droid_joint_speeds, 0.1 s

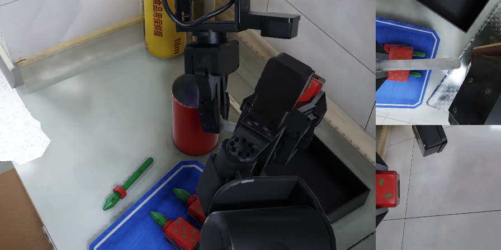R joints -67 -56 85 -130 -82 -2 -48, 497 -48 287, 88 43 -23, 40 -90 -14, 42. L joints -130 13 -149 -92 122 32 -40, 414 33 199, -26 -49 -83, -78 -40 48, 16. Camera 90 -409 829, 35 55 -76, 85 -53 0

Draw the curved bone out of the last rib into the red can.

[0.08, -0.06, -0.16, -0.02, 0.33, 0.30, 0.17, 1.00, 0.03, 0.41, 0.39, -0.28, 0.07, 0.15, 0.74, 1.00]
